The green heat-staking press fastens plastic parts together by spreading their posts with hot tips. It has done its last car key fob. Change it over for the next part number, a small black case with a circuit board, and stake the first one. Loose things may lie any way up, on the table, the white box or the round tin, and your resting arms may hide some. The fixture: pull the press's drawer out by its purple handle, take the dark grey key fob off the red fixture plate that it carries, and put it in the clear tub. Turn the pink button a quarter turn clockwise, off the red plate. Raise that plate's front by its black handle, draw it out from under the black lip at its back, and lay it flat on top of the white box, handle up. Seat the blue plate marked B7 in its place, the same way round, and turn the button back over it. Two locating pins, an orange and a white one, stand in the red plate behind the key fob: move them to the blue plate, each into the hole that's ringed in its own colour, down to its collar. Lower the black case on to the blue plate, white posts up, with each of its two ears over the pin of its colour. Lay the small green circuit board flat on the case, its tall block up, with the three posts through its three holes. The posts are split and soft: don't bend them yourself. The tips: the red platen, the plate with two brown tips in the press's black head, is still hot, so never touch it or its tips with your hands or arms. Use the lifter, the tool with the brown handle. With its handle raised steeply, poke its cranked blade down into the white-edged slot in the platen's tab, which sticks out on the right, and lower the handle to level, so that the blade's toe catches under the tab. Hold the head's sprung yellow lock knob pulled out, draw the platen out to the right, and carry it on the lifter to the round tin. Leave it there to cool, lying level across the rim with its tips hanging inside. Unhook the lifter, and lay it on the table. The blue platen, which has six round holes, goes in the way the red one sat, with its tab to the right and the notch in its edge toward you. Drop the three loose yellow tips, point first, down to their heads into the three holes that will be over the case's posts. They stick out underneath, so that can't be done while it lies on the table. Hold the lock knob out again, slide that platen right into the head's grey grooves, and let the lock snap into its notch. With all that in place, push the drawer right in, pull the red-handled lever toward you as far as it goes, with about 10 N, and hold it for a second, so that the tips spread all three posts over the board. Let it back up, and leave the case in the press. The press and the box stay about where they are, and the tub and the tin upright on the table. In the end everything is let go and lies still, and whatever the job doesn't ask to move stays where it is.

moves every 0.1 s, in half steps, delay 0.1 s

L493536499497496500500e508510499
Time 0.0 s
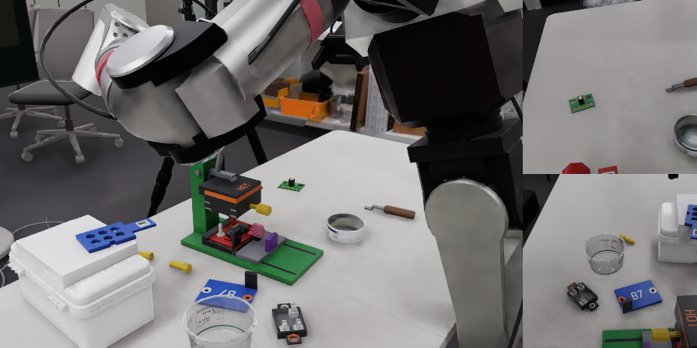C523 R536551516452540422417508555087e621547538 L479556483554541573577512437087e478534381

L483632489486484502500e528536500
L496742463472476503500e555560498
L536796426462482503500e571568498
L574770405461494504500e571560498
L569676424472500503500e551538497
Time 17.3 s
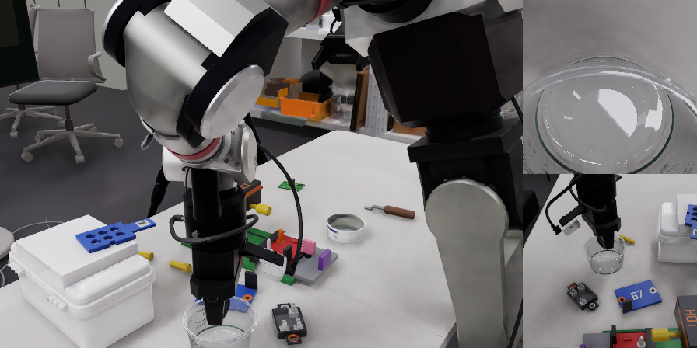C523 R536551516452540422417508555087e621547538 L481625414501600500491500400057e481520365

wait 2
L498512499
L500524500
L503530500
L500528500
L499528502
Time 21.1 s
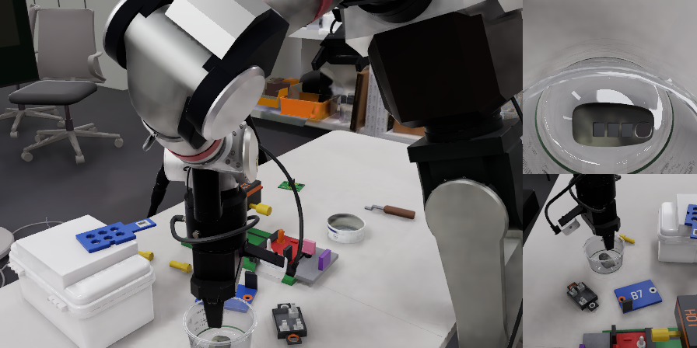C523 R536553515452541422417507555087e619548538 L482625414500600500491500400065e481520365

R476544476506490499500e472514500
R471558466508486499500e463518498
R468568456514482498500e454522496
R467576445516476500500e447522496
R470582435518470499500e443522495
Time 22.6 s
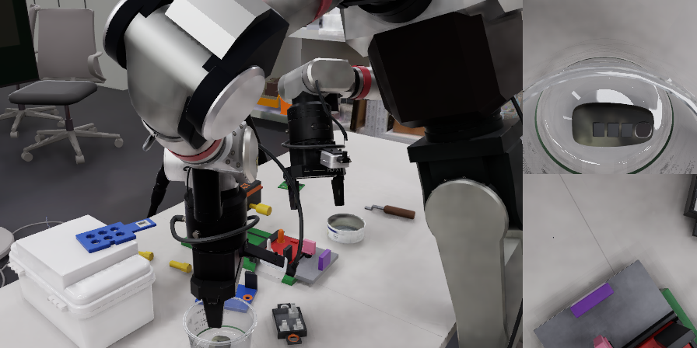C523 R525616476509593463413489452087e577557530 L482625414500600500491500400065e481520365

R496548499537450517500e454492484
R491540505535454518500e460492486
R488532508530460517500e466492488
R487522510524466514500e475494490
R490514510518476509500e482496493
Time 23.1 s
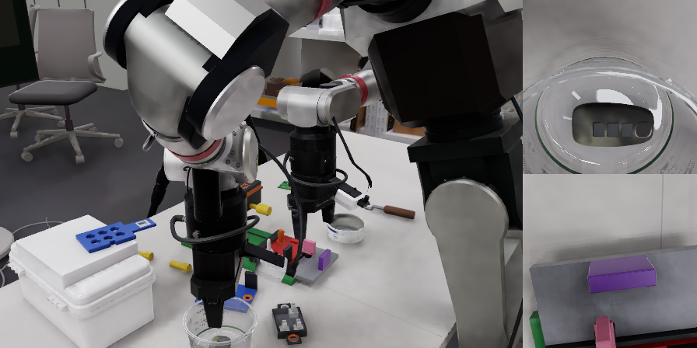C523 R523626477502600495441497420087e567555526 L482625414500600500491500400065e481520365

R493508505509486505500e488496496
R496502502503494503500e496498499
hold
hold
hold
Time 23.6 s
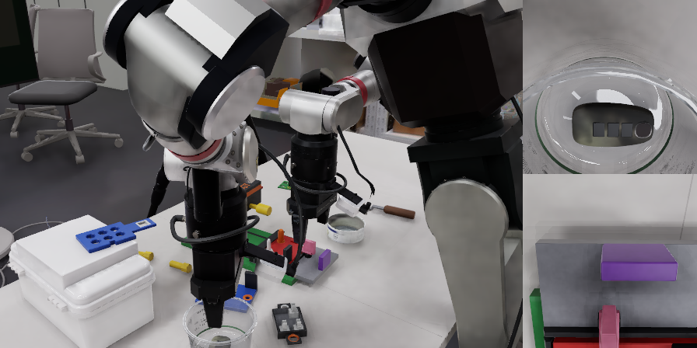C523 R522627478500600500445500416087e565554525 L482625414500600500491500400065e481520365

hold
R500504500500500500460
R500508500500500500460
R502512501501500498460e480486509
R503516500500500500472e474480513
R499514507502500501484
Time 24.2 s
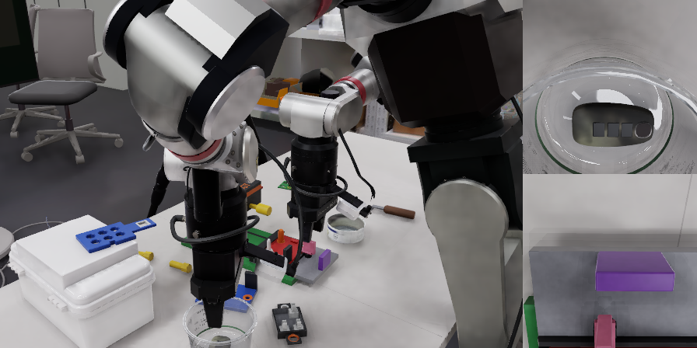C523 R522629477499600499446499416030e562553526 L482625414500600500491500400065e481520365

R502514507501500498495
R500512503e481486505
R501510498e477482507
R499508504
R502510504
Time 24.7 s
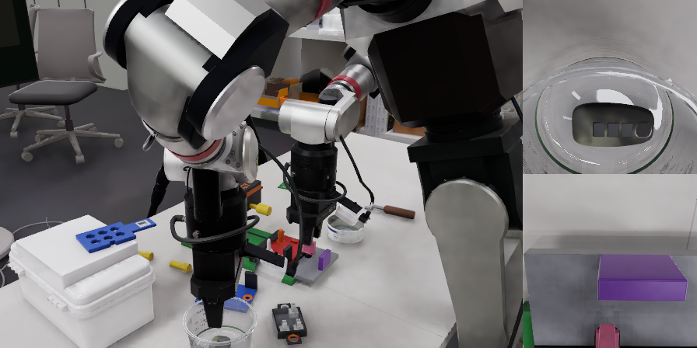C523 R522632478500600500446500416025e558550528 L482625414500600500491500400065e481520365

R502510501
R503508500e482486503
R501506498e478482505
R496506505
R500506503
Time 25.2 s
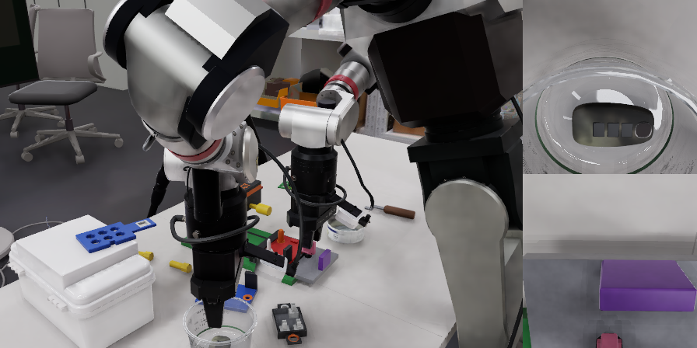C523 R522634478500600500446500416025e556548528 L482625414500600500491500400065e481520365

R503506500
R503506500e487490500
R503508500e484488500
R497506503
R500506500
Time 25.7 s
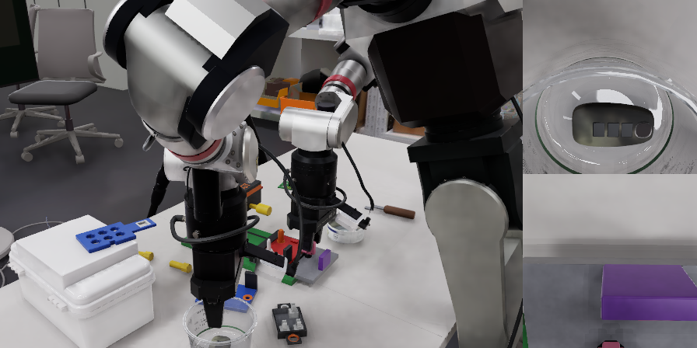C523 R523635478500600500446500416025e554547528 L482625414500600500491500400065e481520365

R500506500
R500506500
R503504500500500500476
R503502500500500500476
R501500498500500500490
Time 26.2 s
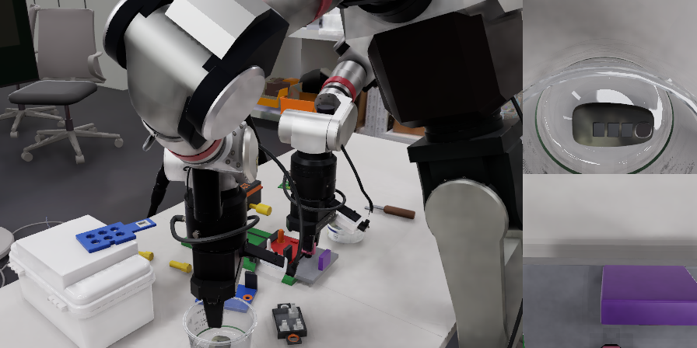C523 R522636478500600500446500416008e554547528 L482625414500600500491500400065e481520365

R503500500501500498493
R503500500501500498493
R503500500500500500493
R503500500500536500493
R503500500498572499493
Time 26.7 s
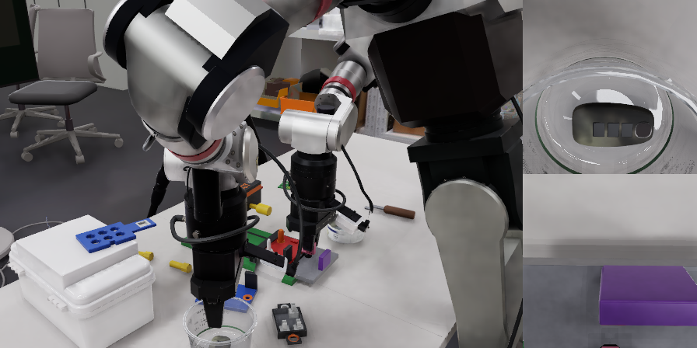C523 R522636478499600500436500423008e555548527 L482625414500600500491500400065e481520365

R503500500498582499493e515514494
R503500500498582499493e512510494
R501500498500580500493
R501500498501582498493
R503500500500582497493
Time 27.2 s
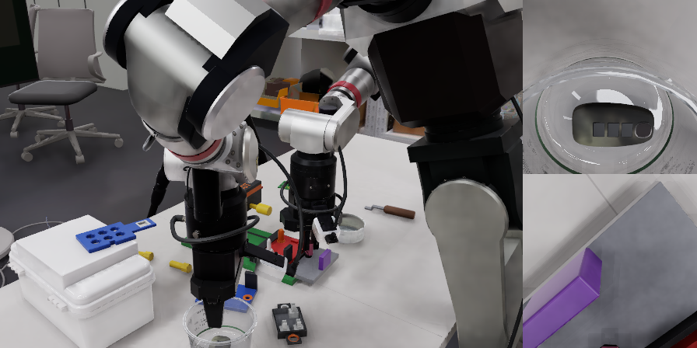C523 R522636478499600500400499491008e560552526 L482625414500600500491500400065e481520365

R503500500498582499493
R503500500500582500493e511508493
R503500500500580500493e505504497
R503500500500542500493
R503500500501510498493
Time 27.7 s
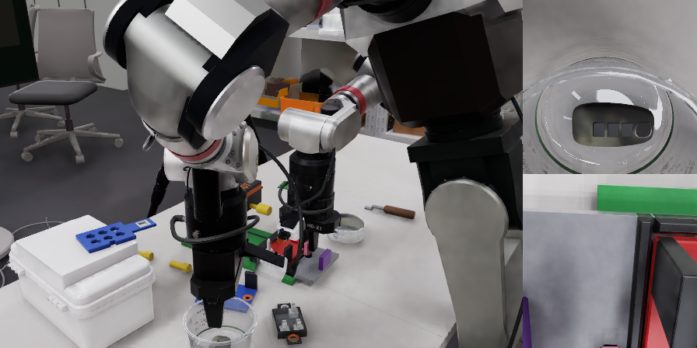C523 R522636478499600500416499554008e564555523 L482625414500600500491500400065e481520365

hold
hold
hold
R503500500498500499514
R503500500498500499513
R500500500500500500510
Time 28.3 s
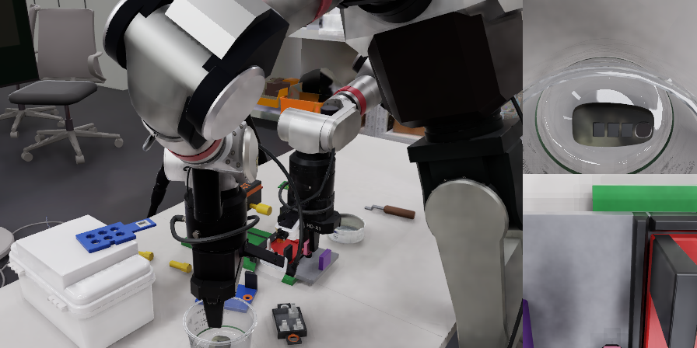C523 R523636478500600500416500554019e564555523 L482625414500600500491500400065e481520365

hold
hold
hold
R500492500
R500484500
R499462502
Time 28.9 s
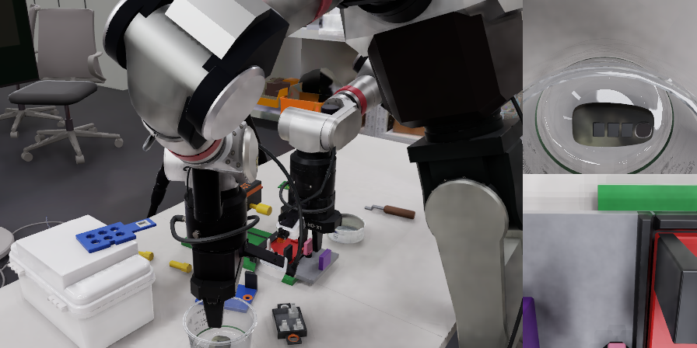C523 R523634478500600500416500554020e564555524 L482625414500600500491500400065e481520365

R499444502e468468533
R497462500e469472526
R496490505
hold
hold
